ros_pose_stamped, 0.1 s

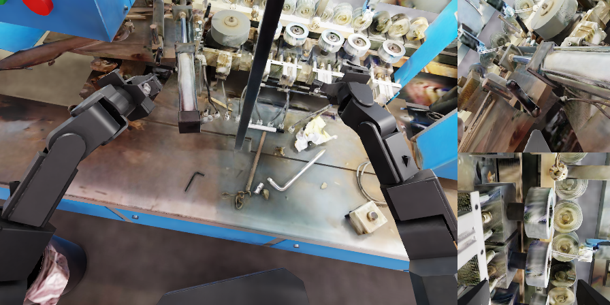R 676 -371 272, 95 -24 -21, 20 -6 98, 57. L 643 155 335, 82 -51 -25, -50 -46 -73, 0. Camera 230 88 766, 42 -16 -89, -18 -98 9
right_pose: {position: {x: 0.6757, y: -0.3709, z: 0.2721}, orientation: {x: 0.617, y: 0.475, z: 0.387, w: 0.494}}
right_gripper: {position: 0.0570}
left_pose: {position: {x: 0.6434, y: 0.1555, z: 0.3352}, orientation: {x: -0.599, y: 0.513, z: -0.607, w: 0.092}}
left_gripper: {position: 0.0000}

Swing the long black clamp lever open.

right_pose: {position: {x: 0.6757, y: -0.3708, z: 0.2721}, orientation: {x: 0.617, y: 0.475, z: 0.388, w: 0.494}}
right_gripper: {position: 0.0575}
left_pose: {position: {x: 0.6617, y: 0.1562, z: 0.3294}, orientation: {x: -0.604, y: 0.513, z: -0.602, w: 0.095}}
